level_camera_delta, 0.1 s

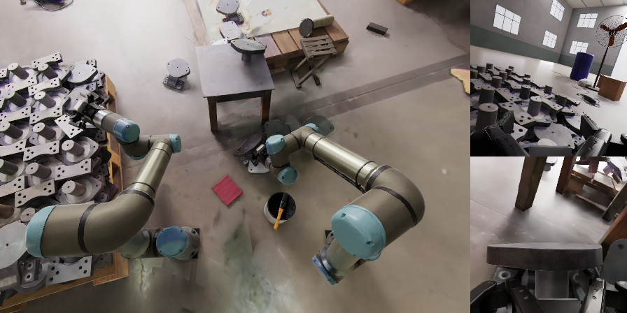R 99 988 484, -32 64 70, 75 -29 60, 69. L -646 663 526, -86 11 49, 47 -20 86, 88. Camera 1107, -1 91 41, 100 2 0

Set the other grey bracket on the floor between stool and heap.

R496507508500500500496 L500500500500500500500
